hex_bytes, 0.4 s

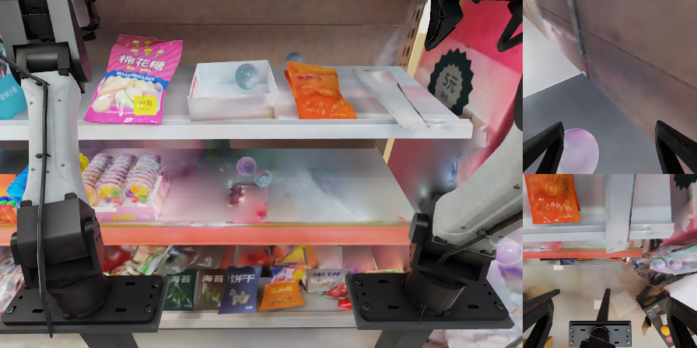R 279 104 443, -2 88 48, 100 2 0, 98. L -534 199 875, -76 32 57, 60 0 80, 80. Camera 598, 0 60 80, 100 -1 0

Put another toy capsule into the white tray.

8008008008008008000007D37B07C58D77BD7DD2EB
